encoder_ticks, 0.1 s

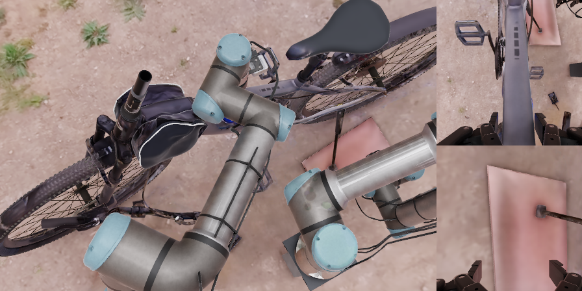R joints -7 -24 132 -197 -80 -10, 137 -607 156, 18 0 -98, 98 5 18, 88. L joints 36 -70 83 -102 -90 -138, 478 -195 669, -1 0 -100, -100 9 1, 53. Camera 50 76 2066, 23 -12 -97, -48 -88 0
1970,1777,3552,-195,1138,1935,88,2462,1252,2990,884,1022,476,53

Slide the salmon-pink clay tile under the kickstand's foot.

1970,1778,3552,-195,1138,1935,88,2458,1244,3000,877,1023,472,54
